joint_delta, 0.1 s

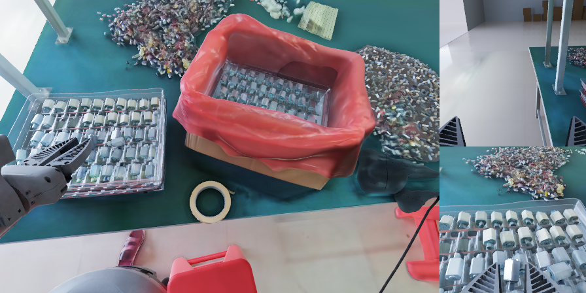R joints -54 -6 -18 -118 28 -53 -44, 603 -164 130, 81 -14 -57, -14 -99 5, 26. L joints 128 -4 -9 -164 -5 16 -5, 341 273 276, 94 3 -35, 2 -100 -3, 119. Camera 365 -429 547, 45 -10 -89, -10 -99 6

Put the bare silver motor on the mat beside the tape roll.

R499501502502498503499501
